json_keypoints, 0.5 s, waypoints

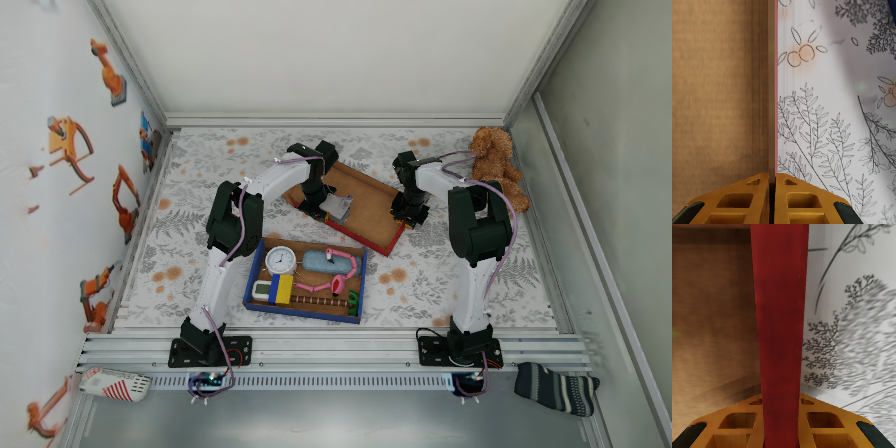R 361 -207 15, -1 -1 -100, -52 -85 1, 8. L 367 29 38, -12 -23 -97, -85 52 -1, 2. Camera -179 -1 946, 50 0 -87, 0 -100 0
{"right": {"points": [362.8, -205.9, 135.0, 368.3, -195.0, 14.8, 353.8, -218.9, 15.2]}, "left": {"points": [382.1, 56.7, 154.1, 357.7, 35.1, 38.1, 376.9, 23.4, 38.4]}}

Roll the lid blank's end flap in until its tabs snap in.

{"right": {"points": [365.3, -205.5, 136.2, 368.3, -198.2, 16.0, 357.6, -215.2, 16.4]}, "left": {"points": [382.7, 56.4, 153.6, 352.7, 38.2, 37.2, 385.8, 17.9, 38.3]}}
